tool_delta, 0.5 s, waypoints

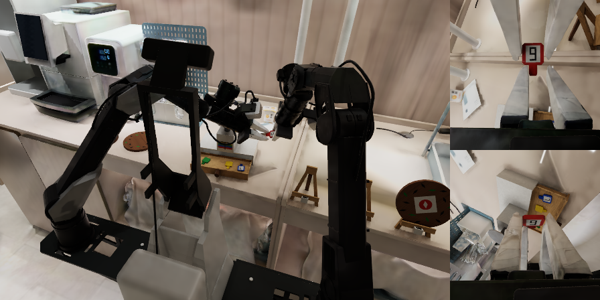R 157 469 725, -17 87 46, -13 44 -89, 25. L 124 471 728, 86 49 10, -15 44 -89, 24. Camera 652, 0 59 81, 100 0 0

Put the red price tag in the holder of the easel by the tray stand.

R562532473498509473494 L421489396514479467510
